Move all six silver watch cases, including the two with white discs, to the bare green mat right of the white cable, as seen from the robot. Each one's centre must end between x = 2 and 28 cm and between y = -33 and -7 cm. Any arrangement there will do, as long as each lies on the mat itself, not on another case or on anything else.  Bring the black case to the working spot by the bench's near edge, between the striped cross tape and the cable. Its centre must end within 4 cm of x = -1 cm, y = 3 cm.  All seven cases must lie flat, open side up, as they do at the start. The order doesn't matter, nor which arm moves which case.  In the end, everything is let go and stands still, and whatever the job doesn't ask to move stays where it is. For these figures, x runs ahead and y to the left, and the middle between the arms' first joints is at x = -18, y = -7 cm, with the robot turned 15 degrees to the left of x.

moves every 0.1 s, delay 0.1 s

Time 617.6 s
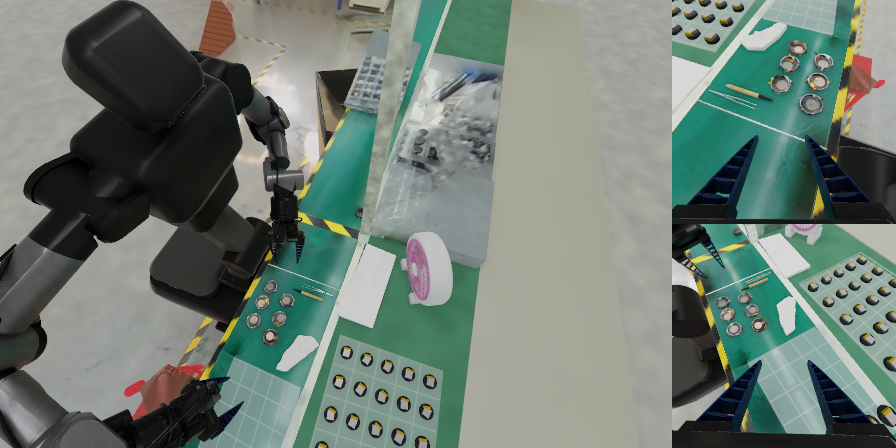C559 R438706251549576541564500423065e361624264 L461728349502573431400499497065e441670458

L540502556504487501500e488481533
L539502555504486501500e486482529
L539502556504486501500
L541502555504487501500
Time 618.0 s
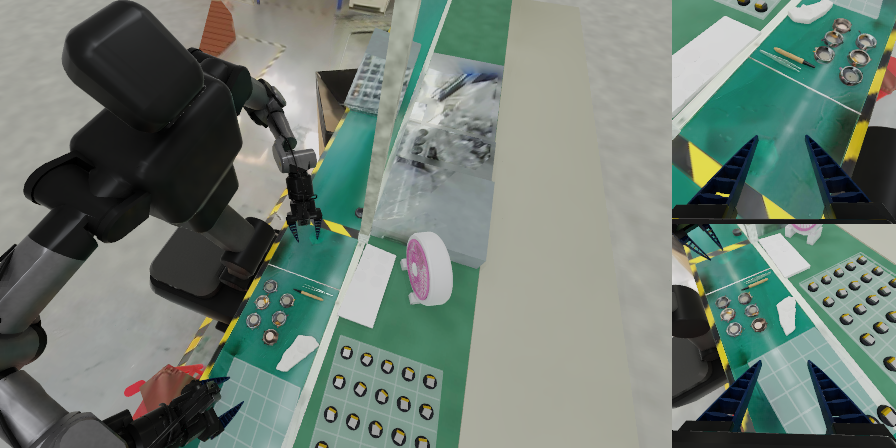C559 R438706251549576541564500423065e361624264 L478729372513576436402498478065e439661472

L544502554504487500500
L548502549504487500500e502486512
L551502544504487501500e506492505
L555501534503488501500
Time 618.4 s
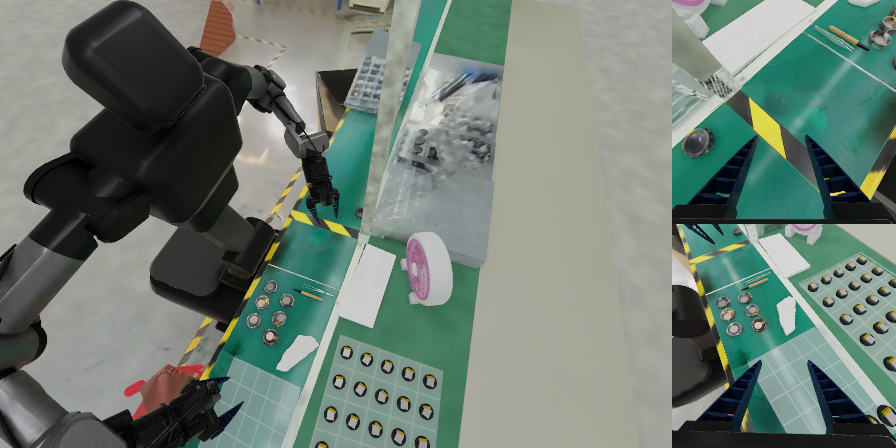C559 R438706251549576541564500423065e361624264 L496729393523579444408499461065e441654479

L557500527502491500500
L552499517502493499500
L546499511502494499500
L535499504501496500500
